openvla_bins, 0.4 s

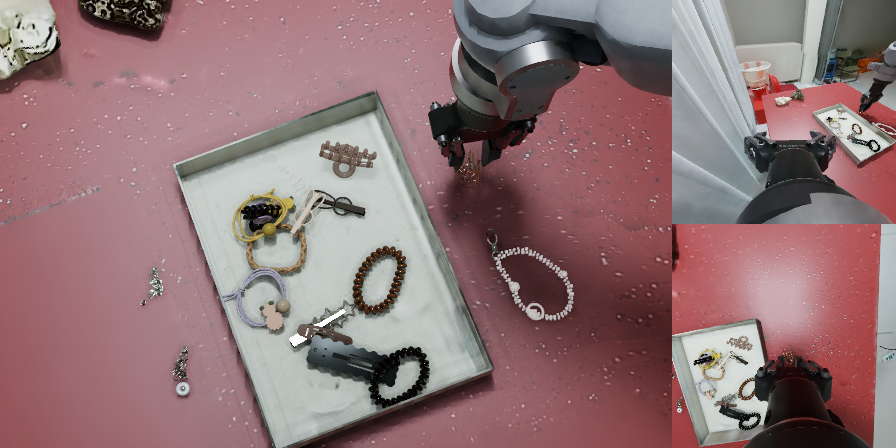R 129 -61 1062, 1 31 95, 99 -17 5, 24. L -315 141 803, 0 -59 81, 100 1 1, 102. Camera 1021, 0 -31 -95

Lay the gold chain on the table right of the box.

127 130 138 128 128 128 49 128 128 128 128 128 128 255
